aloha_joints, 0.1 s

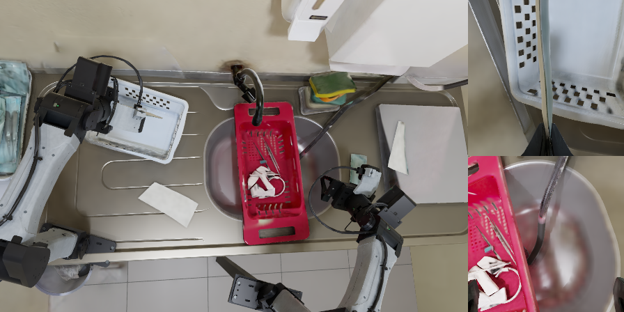R joints -25 86 61 -36 -28 -19, 358 -354 136, 59 24 -77, 10 -97 -22, 94. L joints 0 86 80 -60 -2 88, 351 280 182, 40 4 -91, -91 -4 -40, 4. Camera 134 49 979, 23 -12 -97, 27 -94 18
[0.001, 1.508, 1.390, -1.039, -0.035, 1.529, 0.04, -0.433, 1.502, 1.070, -0.630, -0.483, -0.332, 0.96]

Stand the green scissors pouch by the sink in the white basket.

[0.013, 1.518, 1.376, -1.116, -0.007, 1.561, 0.00, -0.508, 1.663, 1.241, -0.789, -0.430, -0.502, 0.96]
